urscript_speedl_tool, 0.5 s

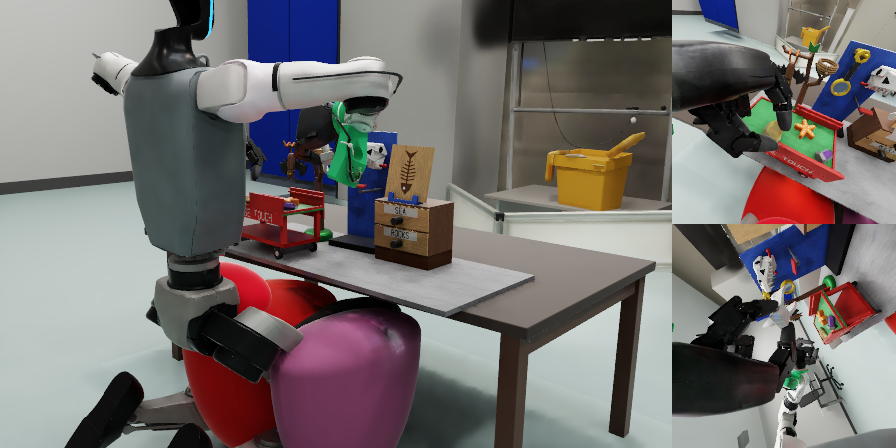R -16 124 1204, 18 49 85, -97 25 7, 25, tips 4 70 132, 2 104 125, -42 41 60. L -185 183 1336, 39 87 -32, -81 15 -57, 18, tips 5 -72 128, 2 -99 124, -42 -40 59. Camera 352, 0 20 98, 100 0 0

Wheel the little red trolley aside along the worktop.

speedl(in_tool([0.000, 0.000, 0.000, 0.00, 0.00, 0.00]), a=5) # right
rq_move(255) # right
set_thumb([0.000, 0.000, 0.000]) # right
set_index([0.000, 0.000, 0.000]) # right
set_middle([0.000, 0.000, 0.000]) # right
speedl(in_tool([0.001, 0.001, 0.001, 0.00, 0.01, 0.01]), a=5) # left
rq_move(186) # left
set_thumb([0.000, 0.000, 0.000]) # left
set_index([0.000, 0.000, 0.000]) # left
set_middle([0.000, 0.000, 0.000]) # left
